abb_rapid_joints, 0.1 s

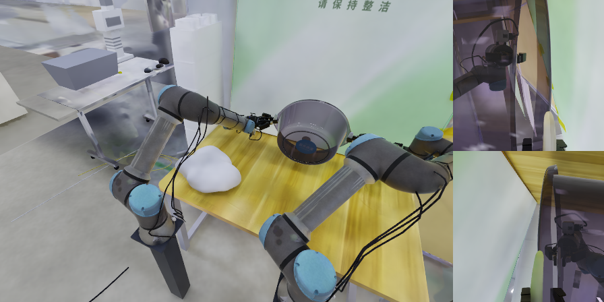R joints 55 -32 44 -19 -23 176, 750 -374 214, 21 98 -5, -96 20 -19, 20. L joints 76 -40 76 -77 -205 -209, 747 17 222, 11 -95 28, 98 15 14, 20. Camera -330 -189 886, 69 33 -64, 43 -90 -1
T_ROB_R: MoveAbsJ [54.6,-32.5,44.2,-18.9,-23.2,175.8], vmax, fine, tool0;
T_ROB_R: g_MoveTo 19.7;
T_ROB_L: MoveAbsJ [76.5,-40.3,76.3,-77.1,-205.3,-209.4], vmax, fine, tool0;
T_ROB_L: g_MoveTo 19.6;

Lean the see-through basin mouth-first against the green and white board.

T_ROB_R: MoveAbsJ [55.9,-32.5,43.2,-23.2,-22.2,188.9], vmax, fine, tool0;
T_ROB_R: g_MoveTo 0.3;
T_ROB_L: MoveAbsJ [77.5,-38.5,72.8,-72.3,-205.3,-215.3], vmax, fine, tool0;
T_ROB_L: g_MoveTo 0.0;
